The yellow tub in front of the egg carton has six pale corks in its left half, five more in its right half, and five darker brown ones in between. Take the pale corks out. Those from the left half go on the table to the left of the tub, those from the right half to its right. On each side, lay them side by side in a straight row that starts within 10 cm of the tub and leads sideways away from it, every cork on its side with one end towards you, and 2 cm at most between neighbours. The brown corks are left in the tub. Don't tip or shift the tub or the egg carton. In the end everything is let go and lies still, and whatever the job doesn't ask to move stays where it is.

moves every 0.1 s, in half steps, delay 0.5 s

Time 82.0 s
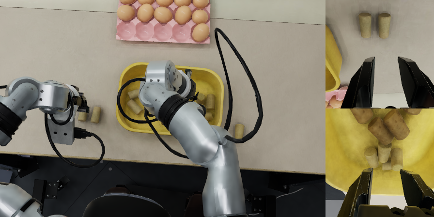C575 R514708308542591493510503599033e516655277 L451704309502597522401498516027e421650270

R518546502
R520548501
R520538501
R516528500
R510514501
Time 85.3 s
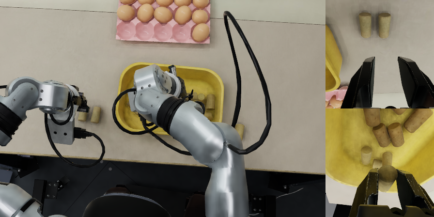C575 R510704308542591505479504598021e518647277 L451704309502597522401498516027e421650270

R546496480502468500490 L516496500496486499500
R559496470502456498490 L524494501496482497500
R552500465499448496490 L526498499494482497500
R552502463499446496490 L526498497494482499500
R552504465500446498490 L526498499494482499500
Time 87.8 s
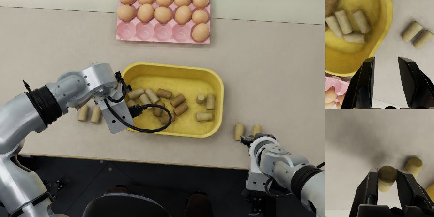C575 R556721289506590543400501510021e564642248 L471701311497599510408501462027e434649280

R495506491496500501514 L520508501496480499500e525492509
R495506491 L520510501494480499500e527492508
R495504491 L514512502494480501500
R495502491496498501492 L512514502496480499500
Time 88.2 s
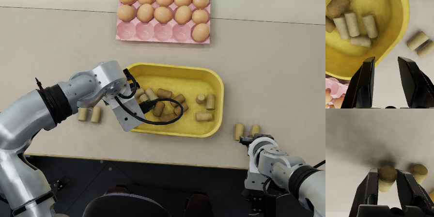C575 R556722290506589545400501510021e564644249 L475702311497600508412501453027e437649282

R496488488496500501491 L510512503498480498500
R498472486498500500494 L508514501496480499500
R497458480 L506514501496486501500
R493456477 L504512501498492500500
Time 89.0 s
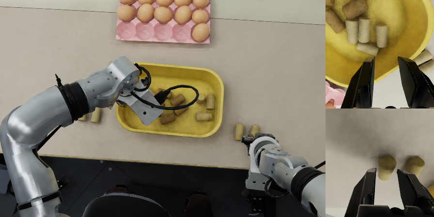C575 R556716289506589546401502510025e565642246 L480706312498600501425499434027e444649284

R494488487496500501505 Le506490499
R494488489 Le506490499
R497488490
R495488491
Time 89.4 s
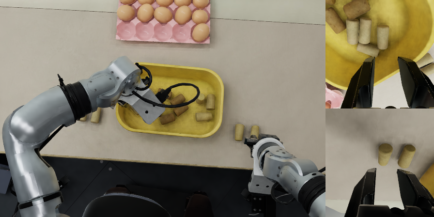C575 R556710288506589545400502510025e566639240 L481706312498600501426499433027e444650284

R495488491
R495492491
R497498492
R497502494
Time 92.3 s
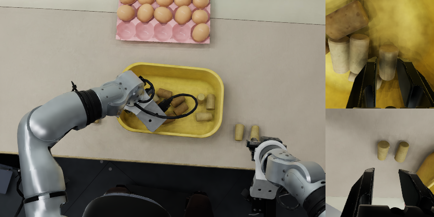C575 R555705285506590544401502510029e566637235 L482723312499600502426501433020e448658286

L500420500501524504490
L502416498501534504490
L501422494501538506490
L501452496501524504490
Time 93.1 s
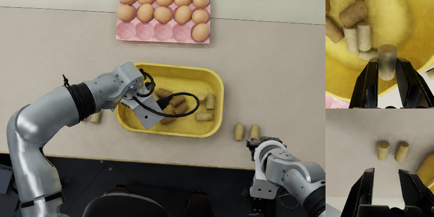C575 R555705285506590544401502510029e566637235 L482707312497600503416499446018e446649285

hold
hold
hold
hold
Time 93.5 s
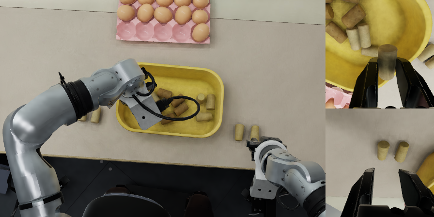C575 R555705285506590544401502510029e566637235 L482705311496600503413498450018e446647284

hold
R487494508496512503500 L473498497500516502490
R476486515495524505500 L447496495501532506490
R469484522495532507500 L424496490499540508490
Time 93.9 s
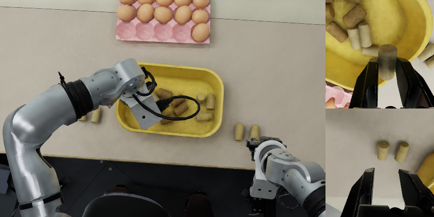C575 R555705285506590544401502510029e566637236 L482705311496600504413498451018e445647284

R472484520495532507500 L418498487499540510490
R476486517497528506500 L424498488499534508490
R478488517497528506500 L424502488499534508490
R476488519497528506500 L422506486499536506490
R476488519497526504500 L423506486499534506490
R479488521499528504500 L423518486499534506490
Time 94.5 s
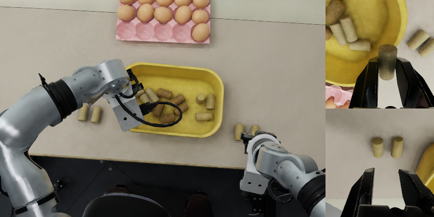C575 R551703287510591540402501522029e565637240 L473703311495600505407497464018e439646282

R479488521499528504500 L423530486497534508490
R479490521499528504500 L424534488497530508490
R477490523497530504500 L440550490497534508490
R475490525497532506500 L455566492499536508490
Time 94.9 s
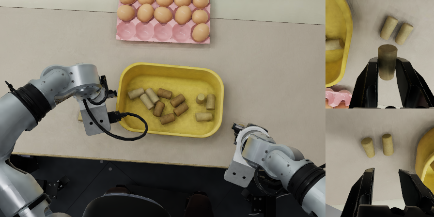C575 R547702289513593535407499536029e563636245 L459703310492599507402494483018e431646277

R481492521499528506500 L469558494499530506490
R479492523499530506500 L484552498501518504490
R473494524497534504500 L494552499500506502490
R467496529495538505500 L500548498
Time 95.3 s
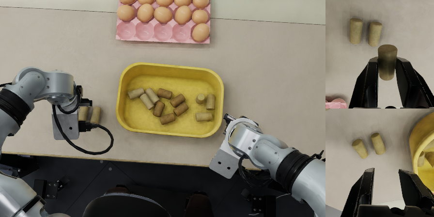C575 R542701291516594530413499549029e560635251 L447707308490599509400490502018e426648274

R469498528495542507500e471516540 L500536500
R472502530497542506500e471520536 L502520498
R470500530497542508500 L505510495
R473500528499542506500 L505506493498500500506
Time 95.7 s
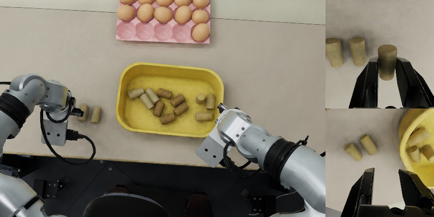C575 R537701294518595525422499562029e557636257 L442717307489599510402487517018e425652274

R479504525497542506500 L505506491
R485506520497542506500 L503504494496500499514
R488506518497542506500 L503502492
R492504513497540506500 L503502492
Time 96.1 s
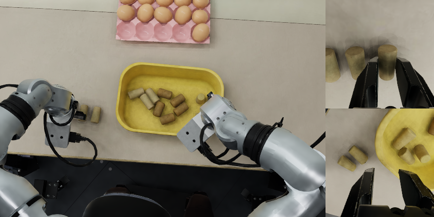C575 R531703297520597516437501577029e551638265 L442722307489599511402487517018e425654275

R493504511497540506500 L501500494498500498492
R497504510497540506500 L499484496498500500491
R497506510497540506500 L499470496498500500494
R499504510499526504500 L499454494e490488489
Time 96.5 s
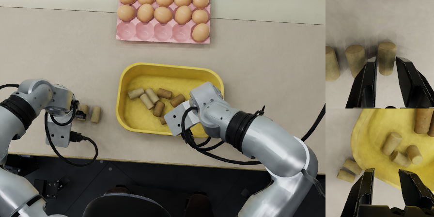C575 R526705300520598507456502590029e545642270 L442722308488599511402487517026e425654275

R499500508502514502500 L499452490e490488489
R499498508 L503452494
R499498506 L503460494
R497496506 L501472496
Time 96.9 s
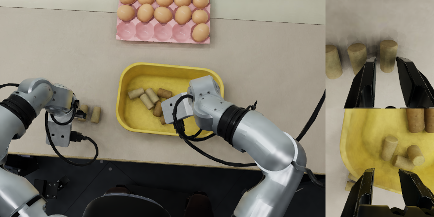C575 R524708301518598498480505598029e542645272 L443719308489599512402487517023e425653275

R499494508 L501480494498498498506
R499492508 L499482494498498498506
R499492508 L499484494
R499492508 L499486494
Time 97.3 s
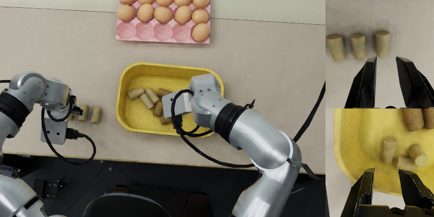C575 R524709301517598497486506599029e542646273 L443712308488599511403486518023e424651274

R499492506 L499486494
R499494506 L497484496
R499496504 L497490494
L497496494
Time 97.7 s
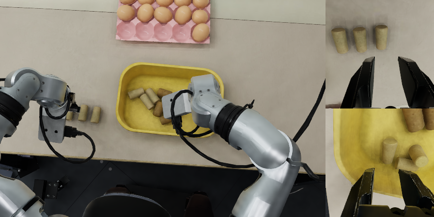C575 R524709301517598497486506599029e542647273 L443707308488599512402486517028e424649273

L499500494
L499502496
L499502496
L499502496
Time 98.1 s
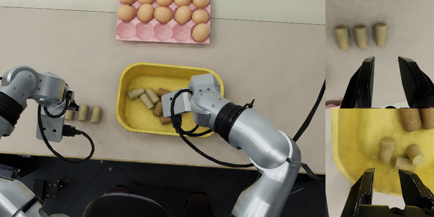C575 R524709302517598498486505599029e541646273 L443704308488599511402486518028e424648273

hold
hold
hold
hold
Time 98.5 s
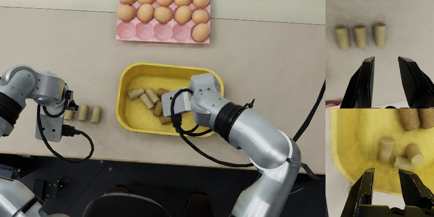C575 R524708302517599498486504599029e541646273 L443704308488599511402486517028e424647273

R496516499
R492532499500500502500
R496546499
R502548500
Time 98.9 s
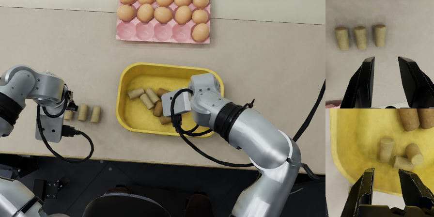C575 R524708302517599498486504599029e541647273 L443704307489599510402487517028e424648272

R504548501
R508548501
R510540503
R510532501
R508518501
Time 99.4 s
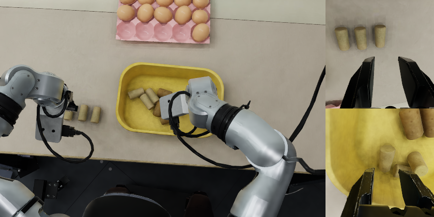C575 R522715301516599498486504599029e540650274 L443704307489599510402487517028e424648272

R508510499
R508504499500500500482
R506502497498500500482
R506502497498500498489
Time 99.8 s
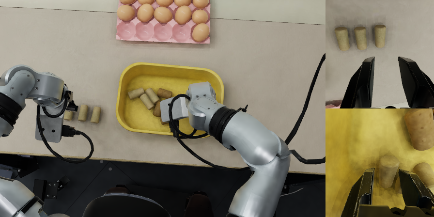C575 R523721301515599498486504599029e540654274 L443704307489599510402487517028e424648272

R506502497498502498493
R504486499500502498493
R502470498500500498492
R498442498500484498490
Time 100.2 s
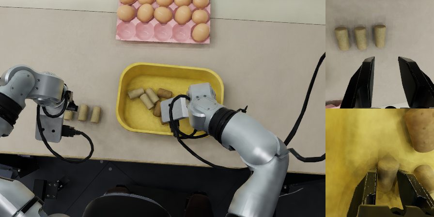C575 R523722302515599498486504599022e540655274 L443704307489599510402487517028e424648272

R496424497502468498490
R493422495501456496490
R493430493501452494490
R497460494499468496490
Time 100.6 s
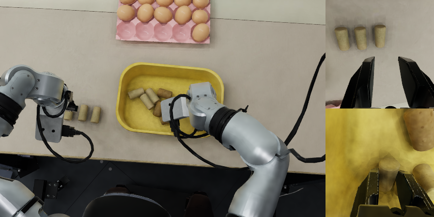C575 R523721302515599499486503599020e540654274 L443704307489599510402487517028e424648272

R503486496498484498490
R505502495
R508502499
R508502499
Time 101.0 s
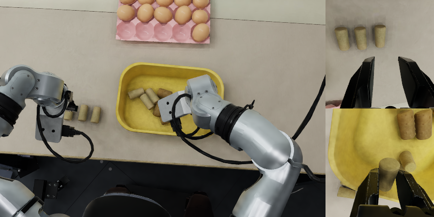C575 R522707303516599504469501595020e542645272 L443704307489599510402487517028e424648272

R508502499
R506502499
R504502499
hold
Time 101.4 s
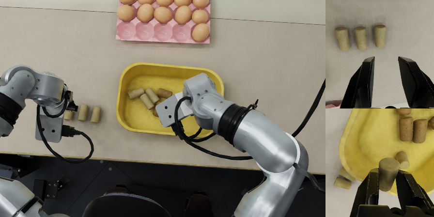C575 R521704302515599505459502591020e543642271 L443704307489599510402487517028e424648272

hold
hold
hold
R523498493502486498490 L513498504500486498506
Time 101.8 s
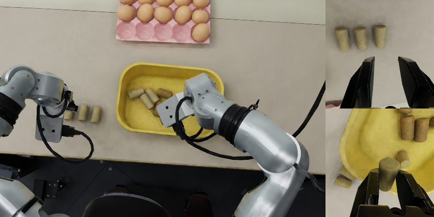C575 R522704302516599505459502591019e543642271 L443704307489599510402487517028e424647272

R548496484505470495490 L523496507499472496506
R562496478505456495490 L532494510501462496500
R557498474505450495490 L534494510501460496500
R555498477505450495490 L534494510501458496500
R555498475505450495490 L534494512501458496500
R555502475503448496490 L534494512501458496500
R555504475503448496490 L534494512501458496500
